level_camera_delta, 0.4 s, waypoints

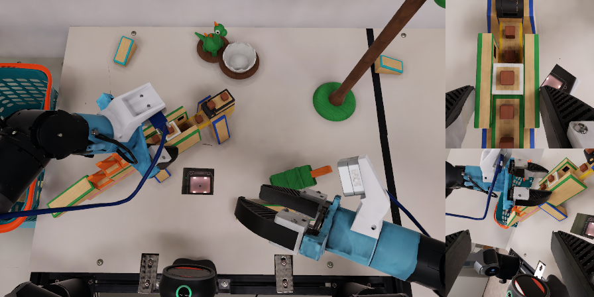R 47 440 52, -87 31 37, 44 83 34, 78. L -122 569 191, 42 86 28, 56 0 -83, 63. Camera 690, 0 96 28, 100 0 0

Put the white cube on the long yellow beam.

R500500500500500500501 L497524489492501503459
